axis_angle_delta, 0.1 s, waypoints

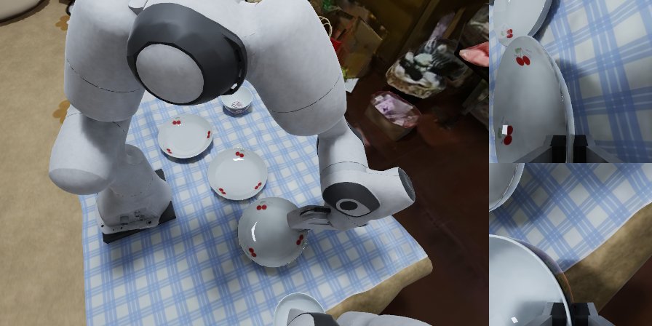R 298 -89 120, -17 15 -97, 75 -62 -23, 5. L 381 133 75, -52 16 -84, 82 -18 -55, 5. Camera 151 -3 774, 19 47 -86, 93 -37 0

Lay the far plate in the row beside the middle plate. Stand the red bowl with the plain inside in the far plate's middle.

right position: 0.0 0.2 -0.3; rotation: -0.82 0.52 -0.23 0.4; gripper: 0.0
left position: -1.2 -2.3 -3.0; rotation: -0.47 -0.65 0.60 6.2; gripper: 0.0
